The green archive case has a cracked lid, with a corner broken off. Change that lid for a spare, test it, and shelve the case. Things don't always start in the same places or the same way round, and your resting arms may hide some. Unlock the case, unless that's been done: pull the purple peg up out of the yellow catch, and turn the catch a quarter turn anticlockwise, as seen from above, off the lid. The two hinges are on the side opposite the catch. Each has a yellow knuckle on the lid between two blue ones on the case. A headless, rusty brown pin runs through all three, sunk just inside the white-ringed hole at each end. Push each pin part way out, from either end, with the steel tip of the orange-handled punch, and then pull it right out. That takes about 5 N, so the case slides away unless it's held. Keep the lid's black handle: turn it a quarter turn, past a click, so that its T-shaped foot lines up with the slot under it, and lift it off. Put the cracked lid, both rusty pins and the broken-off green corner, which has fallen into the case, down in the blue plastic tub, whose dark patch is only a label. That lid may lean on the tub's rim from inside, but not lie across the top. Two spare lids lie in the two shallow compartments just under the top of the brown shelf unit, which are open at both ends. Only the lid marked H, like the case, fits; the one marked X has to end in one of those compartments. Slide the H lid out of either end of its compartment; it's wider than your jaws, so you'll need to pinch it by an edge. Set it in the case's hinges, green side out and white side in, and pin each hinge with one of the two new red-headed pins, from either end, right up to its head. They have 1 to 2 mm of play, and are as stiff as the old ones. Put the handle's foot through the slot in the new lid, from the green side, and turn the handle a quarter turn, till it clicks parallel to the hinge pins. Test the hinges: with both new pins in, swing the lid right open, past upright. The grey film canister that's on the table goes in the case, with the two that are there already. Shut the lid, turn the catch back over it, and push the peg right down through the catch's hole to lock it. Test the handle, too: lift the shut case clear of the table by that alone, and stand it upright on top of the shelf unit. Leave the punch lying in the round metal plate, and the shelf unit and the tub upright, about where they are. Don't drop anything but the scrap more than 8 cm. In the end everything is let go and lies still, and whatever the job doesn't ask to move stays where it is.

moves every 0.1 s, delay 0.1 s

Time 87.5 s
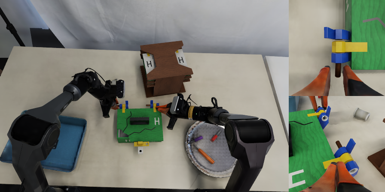C563 R519702339415543530533500594000 L474704342535594501502500400010

R504511497498500496500 L500499500500500500494
R504511497498500496500 L500499500500500500495
R504511497498500496500 L500500501500500500495
R503511497498500496500 L500500500
R503511497498500496500
R504511497498500496500 L497500500
R504511498498501496500 L494500500
R504511498498501496500 L491500500
R504512497498500496500 L490500499
R504512497498500496500 L487500498
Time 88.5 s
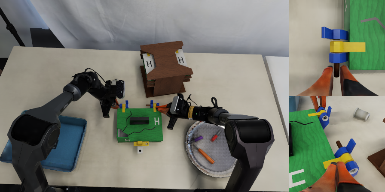C563 R519702339415543530533500594000 L474704342535594501502500400006

R504511498498501496500 L484500498
R504511498498500496500 L482499498
R504512497498500496500 L481498498
R504511498498501496500 L482492499
R504511497498500496500 L483487499
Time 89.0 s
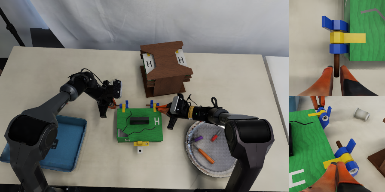C563 R519702339415543530533500594000 L471704342536593501502500400006

R504511498498500496500 L486481499
R504511498498500496500 L491476499
R504512497498500496500 L494480500
R504511497498500496500 L495485501
R504511497498500496500 L495490501
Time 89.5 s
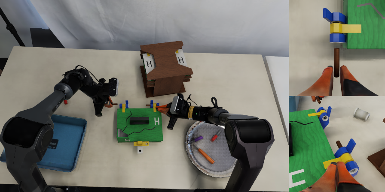C563 R519702339415543530533500594000 L468700342535594500501499400006

R504511497498500496500 L495492501
R503511497498500496500 L495492501
R503511497498500496500 L496492501
R504511497498500496500 L497493501
R504511498498500496500 L498496501
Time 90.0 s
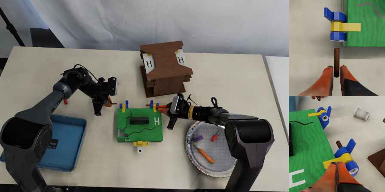C563 R519702339415543530533500594000 L467699342535594500501500400006

R504511498498500496500 L499498500
R504511498498500496500
R504511497498500496500
R504511497498500496500
R504511497498500496500
R503511497498500496500
R503511497498500496500
R504511497498500496500 L487497493502500503495
R504511498498501496500 L473494487504500506495
R504511498498500496500 L467494484504500508495
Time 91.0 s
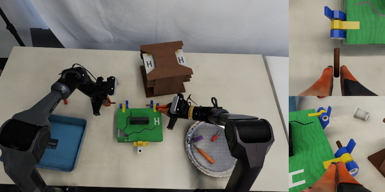C563 R519702339415543530533500594000 L465697341534594501502501400006

R504511497498500496500 L463497482504501509495
R504511497498501496500 L462498481505501510495
R504512498498500496500 L461498479505502510495
R504512497498500496500 L472500486504502507495
R504511498498500496500 L473506485502502507495
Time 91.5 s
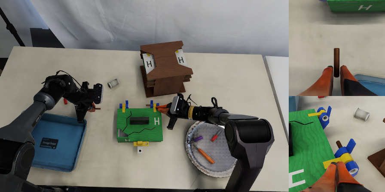C563 R519702339415543530533500594000 L450694333522597506501506400006

R504511498498500496500 L471511482500502508495
R504511497498500496500 L466514477499502510495
R504511497498500496500 L476511484500502507495
R504511497498500496500 L477513483499503507495
R503511497498500496500 L475516480498503507495
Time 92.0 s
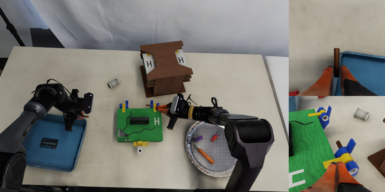C563 R519702339415543530533500594000 L439696326513599506499506400006

R503511497498500496500 L470520475496503509495
R504511497498500496500 L477516481497503507495
R504511498498501496500 L480520483497503506495
R504511498498501496500 L482523484498503505495
R504512497498500496500 L485522486498503504495
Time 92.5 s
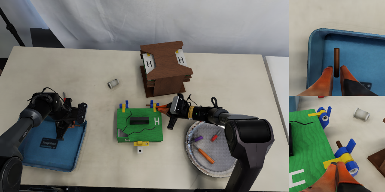C563 R519702339415543530533500594000 L429702318504600501497501400006

R504512497498500496500 L491523492499503503495
R504511498498501496500 L496523498
R504511498498500496500 L498525499
R504511497498500496500 L499523499
R504511497498501496500 L499521498
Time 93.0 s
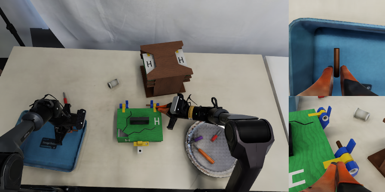C563 R519702339415543530533500594000 L426709316501600501496501400006

R504511498498500496500 L500518498
R504511498498500496500 L500517497
R504511498498501496500 L500517497
R504511497498500496500 L500517497
R504512497498500496500 L500516497
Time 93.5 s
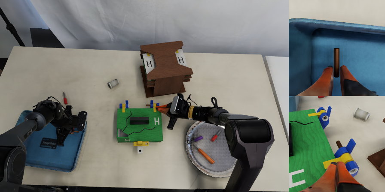C563 R519702339415543530533500594000 L426714316500600501496501400006

R504511498498500496500 L500512497
R504511498498500496500 L500510496
R504511497498500496500 L500508496498501500521
R504511497498500496500 L501508496498501500521
R503511497498500496500 L501508496498501500515
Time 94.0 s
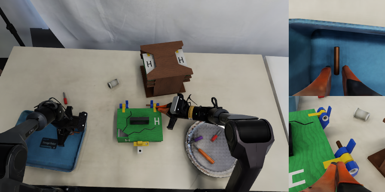C563 R519702339415543530533500594000 L426715317500600501495501400018

R503511497498500496500 L500508496
R504511498498500496500 L500506497
R504511498498501496500 L500503498
R504511498498500496500
R504511497498500496500
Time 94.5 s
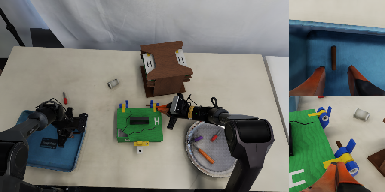C563 R519702339415543530533500594000 L426717316500600500495500400025

R504511497498501496500
R504511497498500496500
R504512497498500496500
R504511498498500496500
R504511497498500496500
R504511498498500496500
R504511497498500496500
R503511497498500496500
R503511497498500496500
R504511497498500496500
R504511498498501496500
R504511498498501496500
R504512497498500496500 L501484500
R504512497498500496500 L501468500
R504511498498501496500 L504454505501500499500
R504511498498500496500 L507448510502500499500
R504512497498500496500 L516458518503499498500
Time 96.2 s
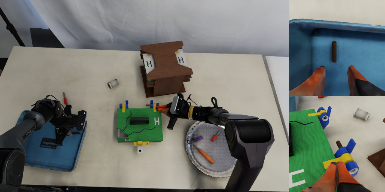C563 R519702339415543530533500594000 L426709316501600500494500400025

R504511497498500496500 L524469524504498497500
R504511498498500496500 L529478527504497496500
R504511497498500496500 L533483528504497495500
R504511497498500496500 L535487527503497494500
R503511497498500496500 L536488527502497494500
